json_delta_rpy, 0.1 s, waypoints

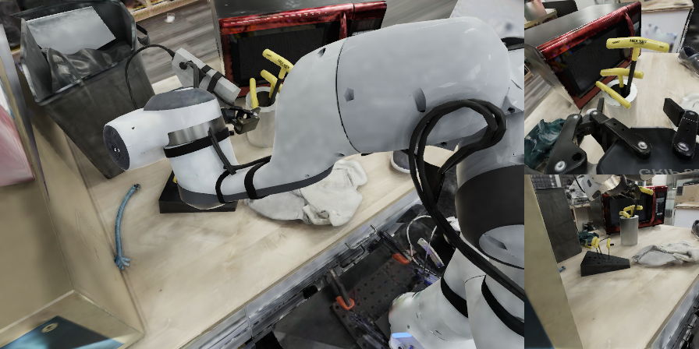R 585 110 251, 35 -84 -42, -94 -31 -16, 88. Camera 110 383 760, 46 -31 -83, -57 -82 0

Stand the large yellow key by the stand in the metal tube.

{"arm": {"position": {"x": -2.1, "y": 1.7, "z": -1.5}, "rotation": {"roll": 0.7, "pitch": 0.5, "yaw": -0.9}}}
